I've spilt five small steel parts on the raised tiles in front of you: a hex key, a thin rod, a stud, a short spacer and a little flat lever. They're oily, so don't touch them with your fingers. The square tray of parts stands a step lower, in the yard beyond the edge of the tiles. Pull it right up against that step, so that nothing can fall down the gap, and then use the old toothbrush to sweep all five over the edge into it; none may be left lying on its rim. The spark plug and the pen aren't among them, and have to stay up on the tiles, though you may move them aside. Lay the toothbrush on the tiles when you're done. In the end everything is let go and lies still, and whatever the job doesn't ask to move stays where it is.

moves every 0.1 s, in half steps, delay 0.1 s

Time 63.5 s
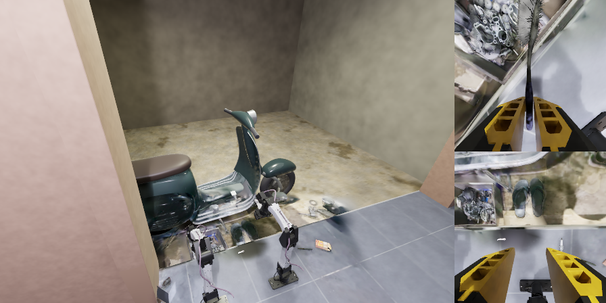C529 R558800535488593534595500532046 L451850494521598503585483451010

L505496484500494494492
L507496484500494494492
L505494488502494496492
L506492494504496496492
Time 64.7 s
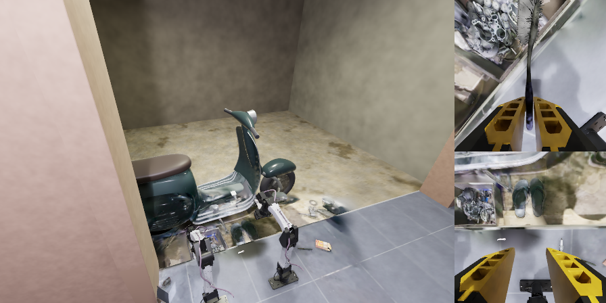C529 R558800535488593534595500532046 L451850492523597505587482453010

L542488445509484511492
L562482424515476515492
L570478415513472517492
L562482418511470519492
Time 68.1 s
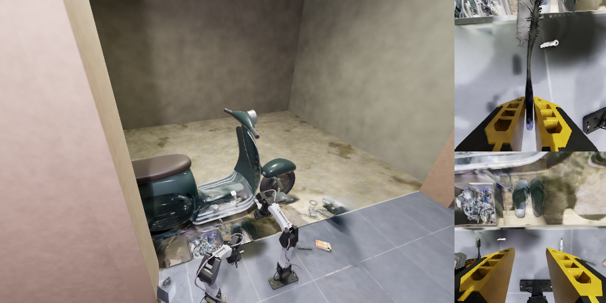C529 R558800535488593534595500532046 L514848484520593532595474517010

L639478568507412464492
L628476565508418469492
L616476563510424471492
L580476554510440477492
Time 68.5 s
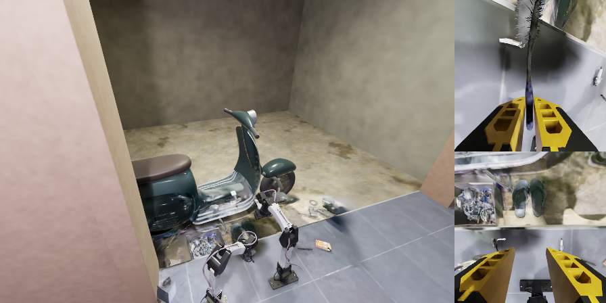C529 R558800535488593534595500532046 L539849491520590540578461549010

L555476546509454483492
L524476534509468489492
L512476525509480493492
L505478520508488497492
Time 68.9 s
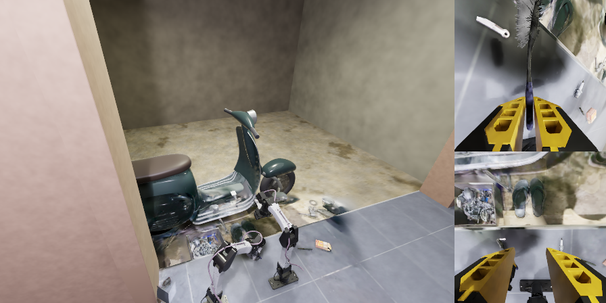C529 R558800535488593534595500532046 L547848495518587545563454563010

L507480519508494499492
L507480519506496498492
L507480517506498498492
L505484514
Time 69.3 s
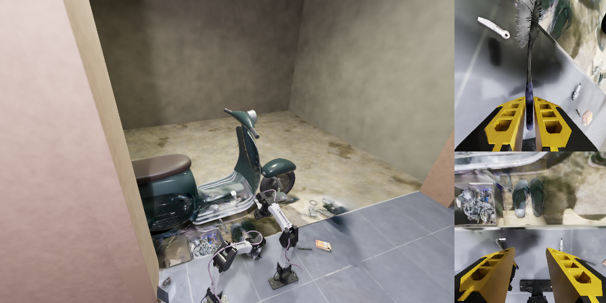C529 R558800535488593534595500532046 L548847496518587547561453564010

L499494508
L498498504
L498500502
hold
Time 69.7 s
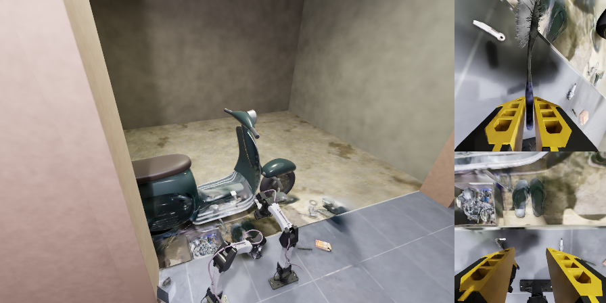C529 R558800535488593534595500532046 L548846498518586549560451563010

L503512508496500496492
L509522513493500491492
L524548526483500481492
L533568541474500470492
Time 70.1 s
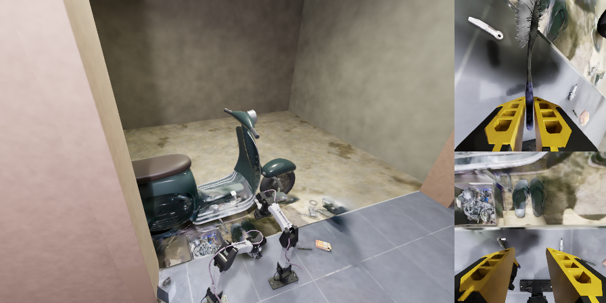C529 R558800535488593534595500532046 L549848499519586548560451564010

L530574534474502470492
L523570514476504476492
L509544485483506483492
L492528469489504487492
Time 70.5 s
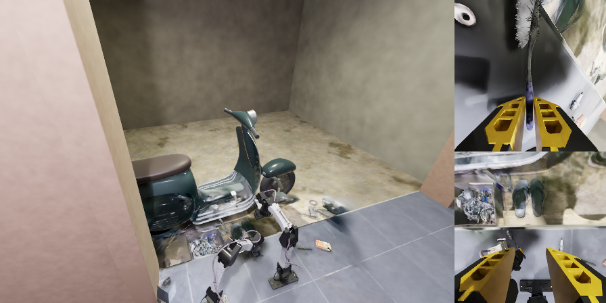C529 R558800535488593534595500532046 L553859505527587541554451569010

L471520452491504491492
L458512439488502495492
L453504426488506495492
L453504424488512495492
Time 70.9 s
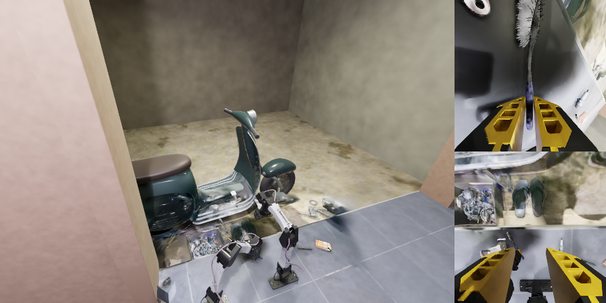C529 R558800535488593534595500532046 L550862501530587539554450568010

L452504418490524495492
L450506414490536495492
L438506413490544495492
L430506415490550495492
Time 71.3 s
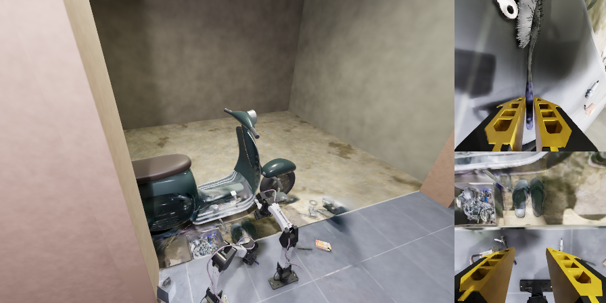C529 R558800535488593534595500532046 L543861491534588535560452563010

L422506418490556495492
L418506418490560495492
L413508422490560495492
L411508423492562495492
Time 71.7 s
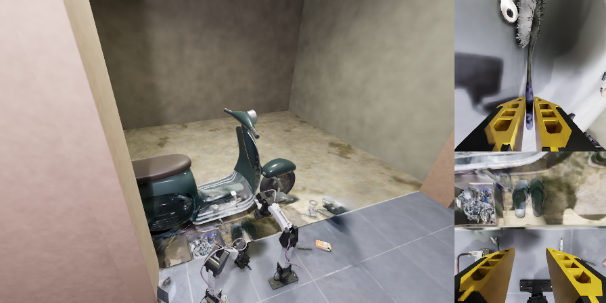C529 R558800535488593534595500532046 L529861482540589524574454549010

L411506431494560494492
L410508435495560492492
L410508443497558492492
L407510449497558492492
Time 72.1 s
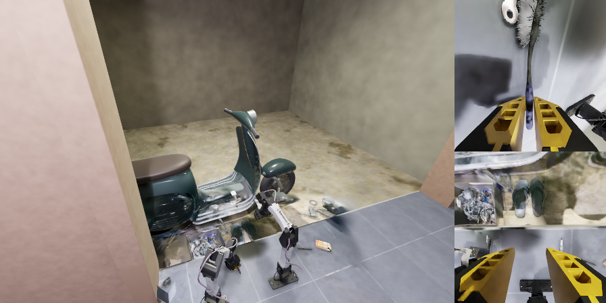C529 R558800535488593534595500532046 L514860476544589509584455530010

L405510457498554494492
L404510469498552494492
L403510481500550496492
L401512489502548498492
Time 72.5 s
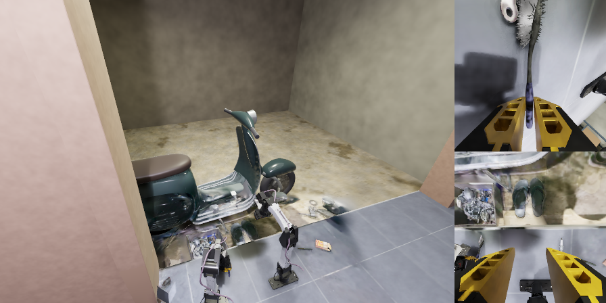C529 R558800535488593534595500532046 L498860472548588495588453511010

L398514497504546500492
L395514504506546502492
L393514510506546504492
L393512514506546506492
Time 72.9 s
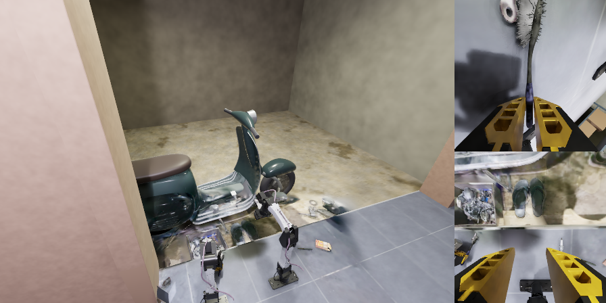C529 R558800535488593534595500532046 L483860472548586484586450494010

L394512518506544506492
L396510521504544506492
L398510525504544506492
L402510529504546504492
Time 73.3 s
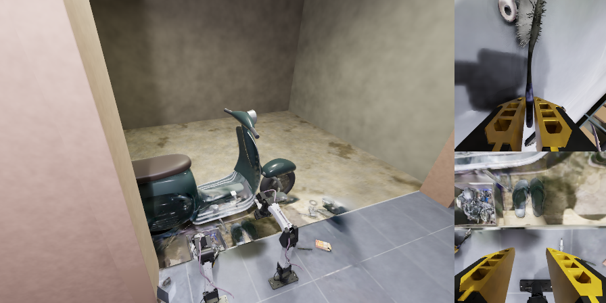C529 R558800535488593534595500532046 L468860477543587475584451475010

L405510535502538504492
L407510539502528504492
L417490536517514511492
L430470531531502516492
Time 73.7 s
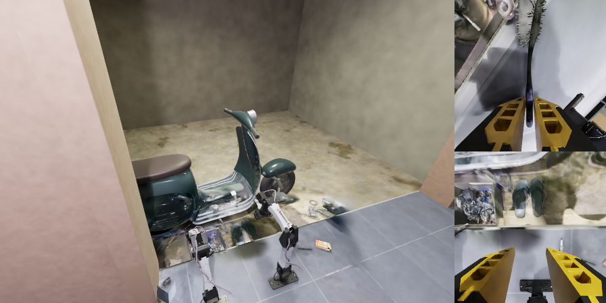C529 R558800535488593534595500532046 L453861485536588469579454460010

L452446523545496519492
L470422522557492522492
L492426505547492515492
L502448494532492506492
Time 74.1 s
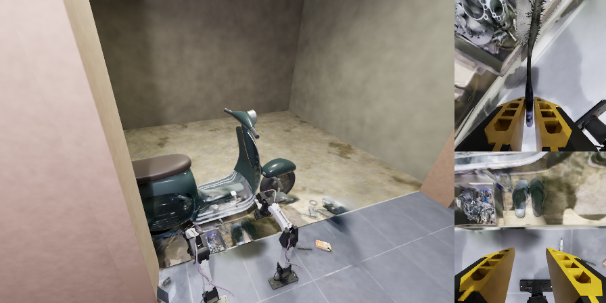C529 R558800535488593534595500532046 L444854491523597491585476453010

L509482489514494497492
L513496485507496492492
L515496489505496492492
L513494491507496492492
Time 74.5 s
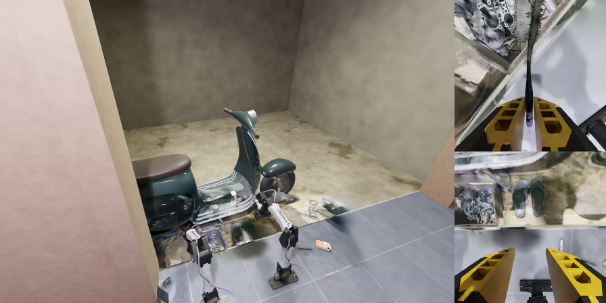C529 R558800535488593534595500532046 L443850490519598499586483452010

L513494491507496492492
L513494491507496492492
L510492495506498494492
L508494501504498494492
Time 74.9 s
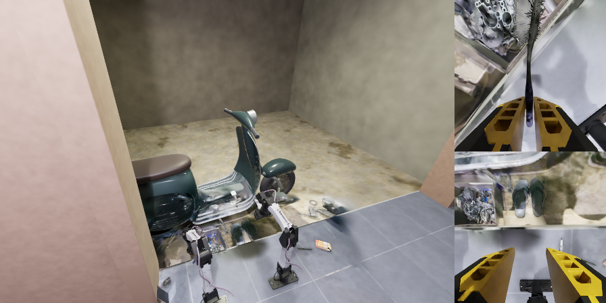C529 R558800535488593534595500532046 L443850489520598500586482453010

L506496500
hold
hold
hold
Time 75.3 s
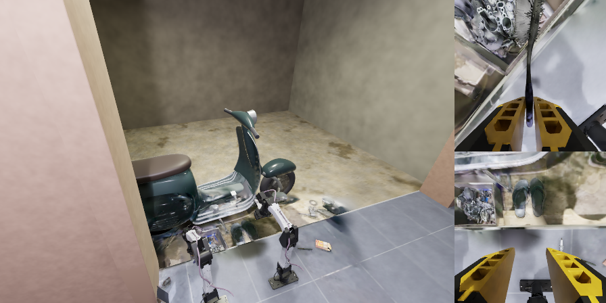C529 R558800535488593534595500532046 L444849490522597502586481453010

hold
hold
L507504488500500504492
L516508477499498508492
L534514450497494514492
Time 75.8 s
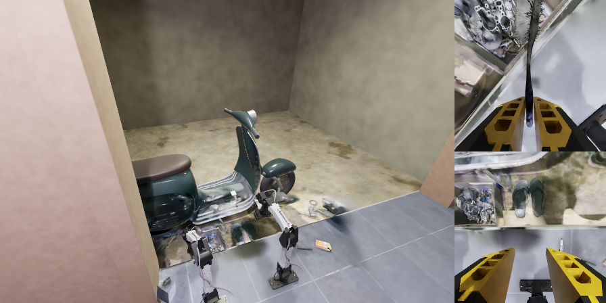C529 R558800535488593534595500532046 L445850488522597502587481454010

L547520429496490522492
L559524412492488525492
L559526406492486529492
L548536415492486529492
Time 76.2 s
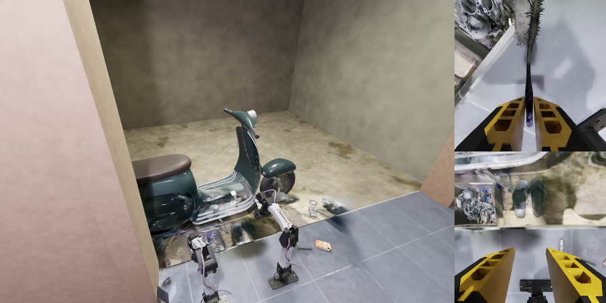C529 R558800535488593534595500532046 L454853476515599504590488457010

L537542427492484527492
L515544457491488519492
L499540480493490514492
L490530495495494512492
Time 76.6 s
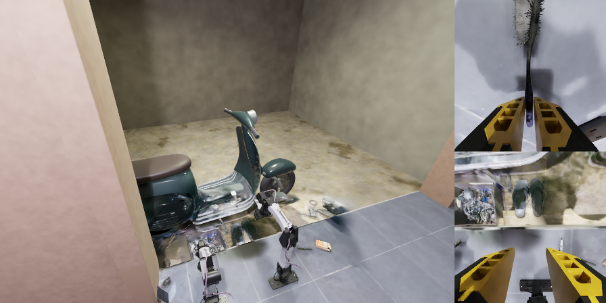C529 R558800535488593534595500532046 L461859465505600503593496462010

L494524494491498507492
L496518494491500507492
L496514496491502507492
L496512496494502506492
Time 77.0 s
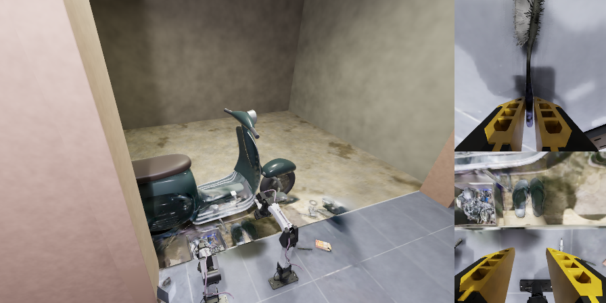C529 R558800535488593534595500532046 L461861465504600503594498465010

L494510496494504506492
L496510496494504506492
L494510496494504506492
L496508498494502506492
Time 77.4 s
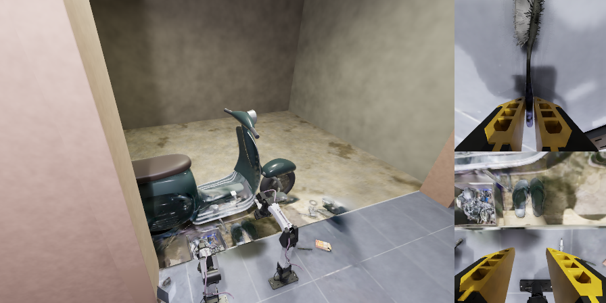C529 R558800535488593534595500532046 L461862465503600502594498465010

L496506498496502504492
hold
hold
hold
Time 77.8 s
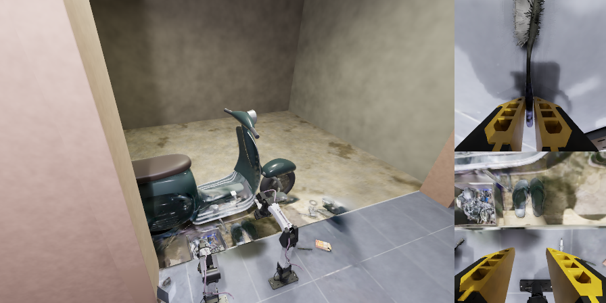C529 R558800535488593534595500532046 L460863464501600500593499464010

hold
hold
L502498502500500500520
L502498502500500500520
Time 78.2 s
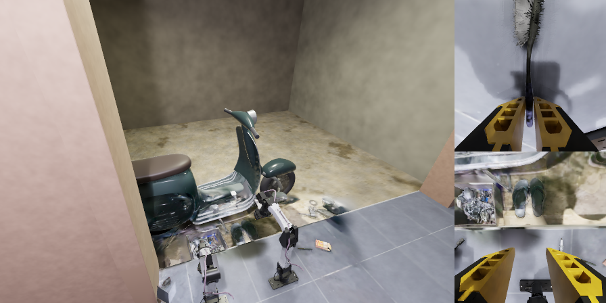C529 R558800535488593534595500532046 L460863464501600500593499464012

L500498502500500500514
hold
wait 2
L500482502
L500466502
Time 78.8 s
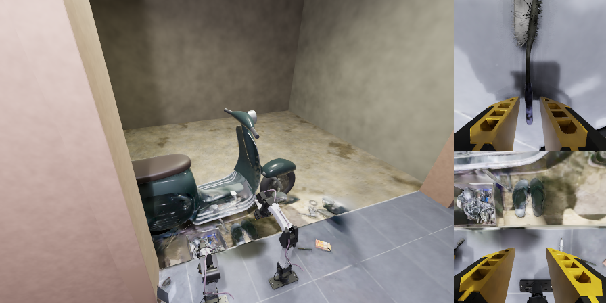C529 R558800535488593534595500532046 L461863464501600499593499463028

L495424516508496501506
L489388535516492501506
L479370569530482500523
L471374590538470499520
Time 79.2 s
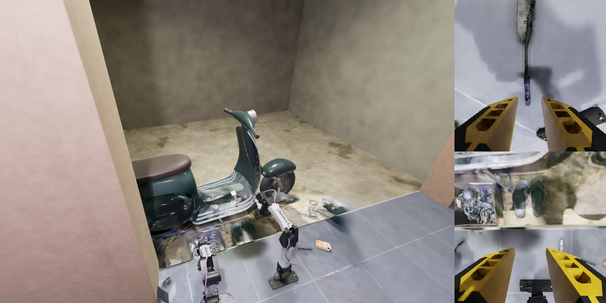C529 R558800535488593534595500532046 L460852465501600498593498465039

L471380596541462493529
L473380592541458489521
L478392585537460487525
L480404577531462486516
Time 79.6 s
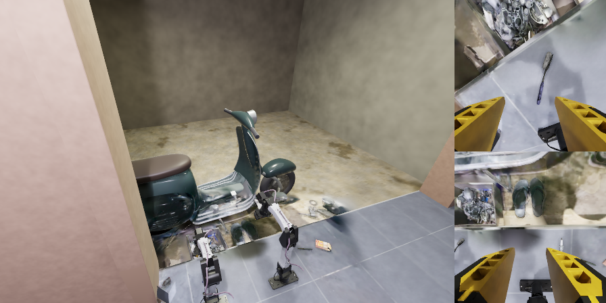C529 R558800535488593534595500532046 L455832480499598519598505481078

L488430555523472488512
L491450539517478489506
L497470520511486491500
L497480512507490492500
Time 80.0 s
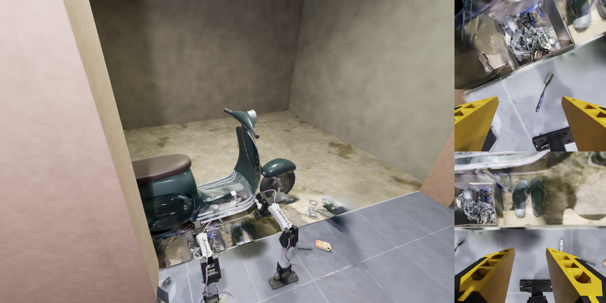C529 R558800535488593534595500532046 L453822488499596529600503494094

L498486506505494492500
L498486506506496494500
L498486506506496494500
L500486506506496494500
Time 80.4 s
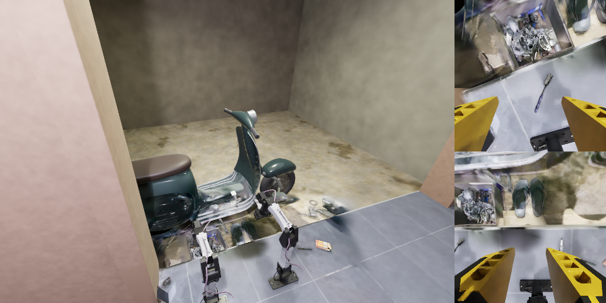C529 R558800535488593534595500532046 L453822489499595530600502496094

L500488506506498496500
L500492504
L500494502
L500496502
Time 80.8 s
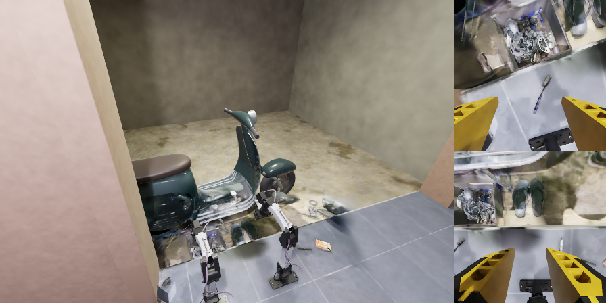C529 R558800535488593534595500532046 L452821489501595532600500497094

hold
hold
hold
hold
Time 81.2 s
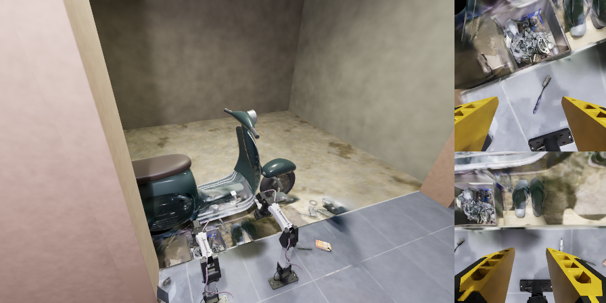C529 R558800535488593534595500532046 L452821490501595532600500497094

hold
hold
hold
hold
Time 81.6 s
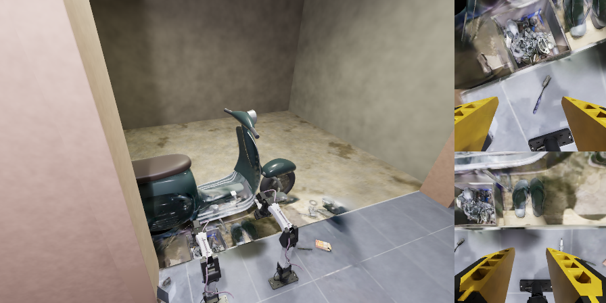C529 R558800535488593534595500532046 L452821490501595532600500497094

hold
hold
hold
hold
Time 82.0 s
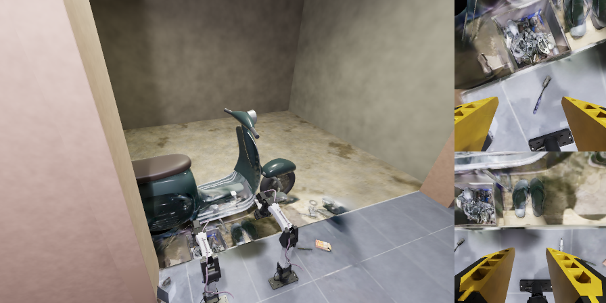C529 R558800535488593534595500532046 L452821490501595532600500497094

done
